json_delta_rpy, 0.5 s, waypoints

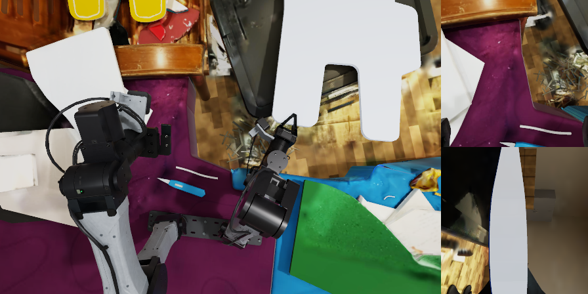R 385 -241 81, 93 -35 -15, 14 -5 99, 10. L 283 138 317, 48 1 -88, 1 -100 -1, 98. Camera 215 -71 916, 7 5 -100, 11 -99 -5

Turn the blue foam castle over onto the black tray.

{"right": {"position": {"x": 1.3, "y": -0.7, "z": -32.2}, "rotation": {"roll": 1.9, "pitch": 4.3, "yaw": 0.1}, "grip": 0.25}, "left": {"position": {"x": -0.1, "y": 0.0, "z": 0.0}}}
